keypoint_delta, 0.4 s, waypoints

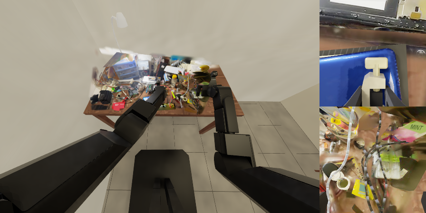R 296 460 396, 0 70 71, 100 0 0, 99. L -5 611 442, -3 94 35, 99 -1 10, 23. Base. Camera 645, 0 87 50, 100 0 0

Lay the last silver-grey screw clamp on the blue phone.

R500500500505500500496500500 L499503499527500502472500496 B500500500
